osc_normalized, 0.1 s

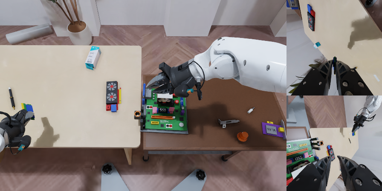R 455 49 257, -2 75 -67, 15 66 74, 21. L 371 514 148, 75 -3 -66, -51 61 -61, 9. Camera 85 64 814, 51 3 -86, 5 -100 0

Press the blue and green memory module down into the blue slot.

[0.000, 0.000, 0.000, 0.000, 0.000, 0.000, 0.51, 0.014, -0.067, 0.037, -0.053, -0.006, 0.012, 1.00]
